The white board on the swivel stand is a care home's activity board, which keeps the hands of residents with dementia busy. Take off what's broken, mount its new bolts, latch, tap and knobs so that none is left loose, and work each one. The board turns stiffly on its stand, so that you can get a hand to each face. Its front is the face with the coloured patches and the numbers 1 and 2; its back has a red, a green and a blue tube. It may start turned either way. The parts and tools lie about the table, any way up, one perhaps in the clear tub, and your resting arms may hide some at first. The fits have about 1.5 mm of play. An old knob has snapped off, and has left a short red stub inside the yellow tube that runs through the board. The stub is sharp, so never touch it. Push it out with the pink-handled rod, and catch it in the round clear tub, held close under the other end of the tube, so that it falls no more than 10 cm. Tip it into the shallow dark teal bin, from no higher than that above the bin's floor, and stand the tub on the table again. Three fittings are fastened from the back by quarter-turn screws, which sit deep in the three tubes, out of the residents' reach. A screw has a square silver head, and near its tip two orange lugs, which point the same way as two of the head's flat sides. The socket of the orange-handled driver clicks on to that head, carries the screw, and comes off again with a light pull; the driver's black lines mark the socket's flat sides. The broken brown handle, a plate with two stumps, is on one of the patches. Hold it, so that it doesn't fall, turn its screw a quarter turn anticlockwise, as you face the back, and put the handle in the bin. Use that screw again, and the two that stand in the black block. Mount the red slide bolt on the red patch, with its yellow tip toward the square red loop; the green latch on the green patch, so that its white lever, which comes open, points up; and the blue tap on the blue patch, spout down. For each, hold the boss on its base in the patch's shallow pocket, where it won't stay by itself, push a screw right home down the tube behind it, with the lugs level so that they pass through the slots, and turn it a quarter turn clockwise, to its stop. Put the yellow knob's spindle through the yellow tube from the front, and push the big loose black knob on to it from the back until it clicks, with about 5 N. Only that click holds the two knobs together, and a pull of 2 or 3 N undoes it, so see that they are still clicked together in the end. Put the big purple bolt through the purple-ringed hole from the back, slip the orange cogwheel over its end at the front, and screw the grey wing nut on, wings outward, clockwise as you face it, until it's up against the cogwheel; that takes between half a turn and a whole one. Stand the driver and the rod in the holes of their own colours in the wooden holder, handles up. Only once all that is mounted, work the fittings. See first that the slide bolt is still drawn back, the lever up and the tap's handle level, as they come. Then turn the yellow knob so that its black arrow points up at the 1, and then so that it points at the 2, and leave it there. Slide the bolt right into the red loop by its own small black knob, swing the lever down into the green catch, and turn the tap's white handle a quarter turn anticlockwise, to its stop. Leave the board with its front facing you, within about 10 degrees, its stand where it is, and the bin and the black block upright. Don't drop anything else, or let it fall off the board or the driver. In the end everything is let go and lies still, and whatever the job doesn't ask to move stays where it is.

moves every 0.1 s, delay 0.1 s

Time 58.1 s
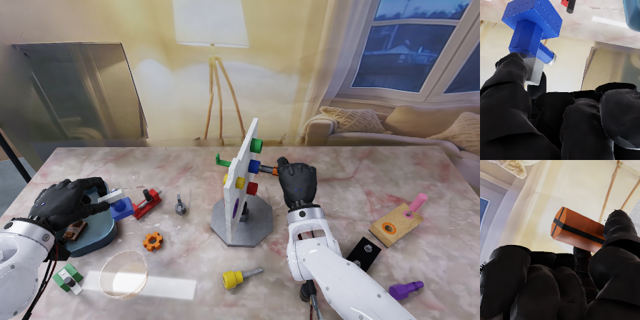C545 R530631368469561573476569432021e579616244 L426620341580536547450497587008e371560234

L509493512491492486495
L509493512491491486495
L510494512491491486495
L509493513492492486495
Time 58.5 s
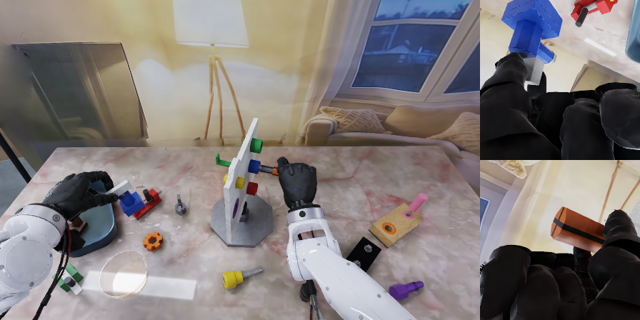C545 R530631368469561573476569432021e579616244 L429619345580529553442518579008e372565235

L510494513491492486495
L510495514491492486495
L512496515490493486495
L513497516490493486495
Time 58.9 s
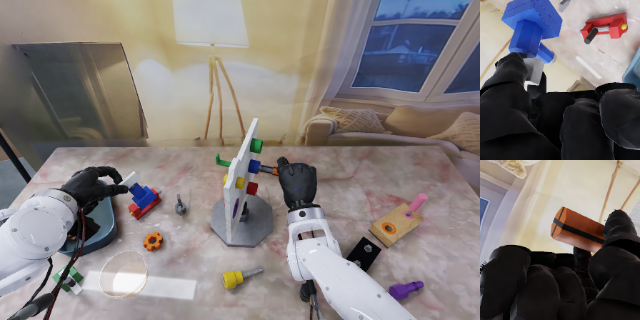C545 R530631368469561573476569432021e579616244 L434618349579521557439541568008e374574238

L514497517490494485495
L516499517490495485495
L515499518489495485495
L516500517489494485495
